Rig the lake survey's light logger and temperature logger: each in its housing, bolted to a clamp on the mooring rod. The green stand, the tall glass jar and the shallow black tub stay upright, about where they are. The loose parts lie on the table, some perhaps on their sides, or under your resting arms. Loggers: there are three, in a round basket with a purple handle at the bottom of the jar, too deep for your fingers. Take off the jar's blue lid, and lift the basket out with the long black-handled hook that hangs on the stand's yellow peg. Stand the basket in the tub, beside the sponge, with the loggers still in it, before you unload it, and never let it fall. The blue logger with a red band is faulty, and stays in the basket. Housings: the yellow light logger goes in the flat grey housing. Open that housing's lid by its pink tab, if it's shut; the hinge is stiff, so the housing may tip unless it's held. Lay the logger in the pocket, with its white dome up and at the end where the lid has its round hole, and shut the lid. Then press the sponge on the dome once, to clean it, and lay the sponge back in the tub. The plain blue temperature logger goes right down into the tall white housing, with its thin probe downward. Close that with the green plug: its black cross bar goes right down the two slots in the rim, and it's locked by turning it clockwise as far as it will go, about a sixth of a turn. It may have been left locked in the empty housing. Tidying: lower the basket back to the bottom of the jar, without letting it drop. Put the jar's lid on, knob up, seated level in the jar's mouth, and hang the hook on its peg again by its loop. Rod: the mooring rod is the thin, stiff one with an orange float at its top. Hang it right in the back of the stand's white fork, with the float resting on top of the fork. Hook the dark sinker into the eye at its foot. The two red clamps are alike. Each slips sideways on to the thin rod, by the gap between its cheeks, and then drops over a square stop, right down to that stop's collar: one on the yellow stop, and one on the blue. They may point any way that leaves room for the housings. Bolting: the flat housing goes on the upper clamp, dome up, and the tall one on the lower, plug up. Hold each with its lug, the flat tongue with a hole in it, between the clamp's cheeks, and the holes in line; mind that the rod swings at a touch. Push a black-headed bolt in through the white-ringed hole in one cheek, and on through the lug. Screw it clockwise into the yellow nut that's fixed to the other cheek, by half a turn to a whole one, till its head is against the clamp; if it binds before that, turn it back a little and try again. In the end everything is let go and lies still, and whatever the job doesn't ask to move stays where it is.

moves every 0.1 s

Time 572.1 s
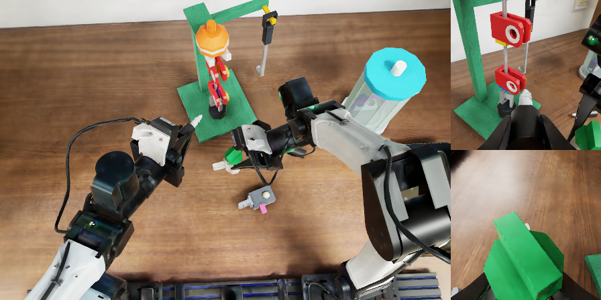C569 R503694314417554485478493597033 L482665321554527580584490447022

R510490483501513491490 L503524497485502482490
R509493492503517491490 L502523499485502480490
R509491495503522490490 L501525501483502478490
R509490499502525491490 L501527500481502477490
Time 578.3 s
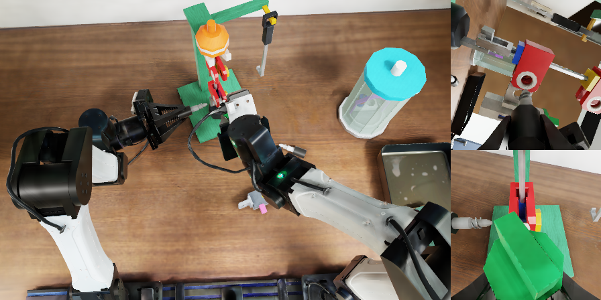C569 R503684338471552580594499535033 L477687344594499535486407535022

L501499502
hold
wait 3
R499500501
R499500502
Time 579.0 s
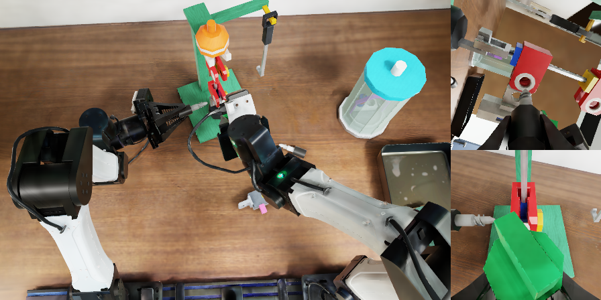C569 R503685338470552580593498536033 L477687344593499536486407535022

R498500504
R498499504
R498499505
R498498505
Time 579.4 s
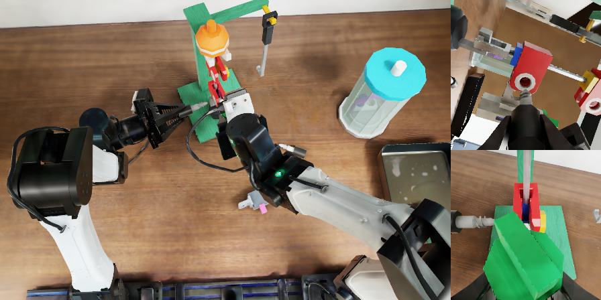C569 R502685339470552580593498536033 L477687344593499536486407535022

R498499508
R498498510
R498499511
R497499510
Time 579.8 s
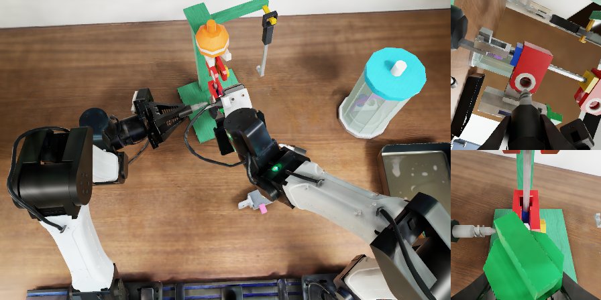C569 R501685341470552580593498536033 L477687344593499536486407535022

R498499508
R498499508
R498499508
R498499508
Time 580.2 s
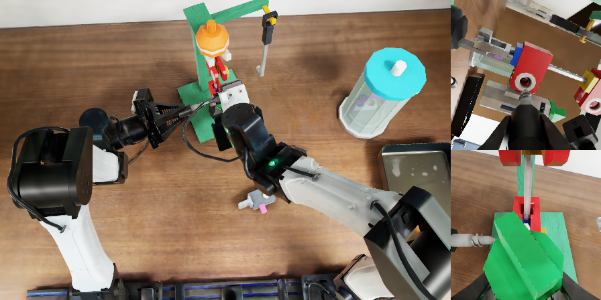C569 R500685343470552580593498536033 L477687344593499536486407535022

R499499505
R500499503
R500499502
R500499502
R501499502
R501499502
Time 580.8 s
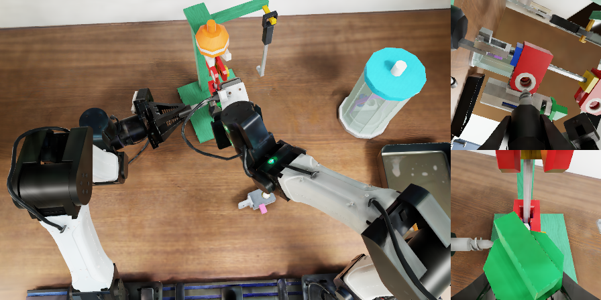C569 R500685344470552580593499536033 L477687344593499536486407535022

hold
hold
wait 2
L502500501
L505499502
